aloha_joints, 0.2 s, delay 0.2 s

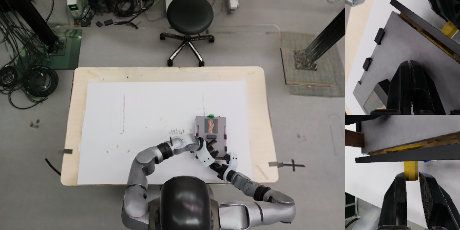R joints -12 -71 66 -8 108 -4 13, 183 -141 47, 49 59 -64, -4 -72 -69, 13. L joints -67 8 -76 35 16 -12 -39, 241 -143 81, -1 -64 -77, -46 69 -56, 0. Camera 65 38 1115, 31 -1 -95, -1 -100 1
[-1.168, 0.146, -1.324, 0.607, 0.277, -0.208, -0.683, 0.00, -0.209, -1.236, 1.144, -0.131, 1.883, -0.071, 0.231, 0.16]

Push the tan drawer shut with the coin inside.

[-1.159, 0.147, -1.338, 0.614, 0.276, -0.191, -0.707, 0.00, -0.157, -1.206, 1.004, -0.121, 1.858, -0.013, 0.201, 0.00]
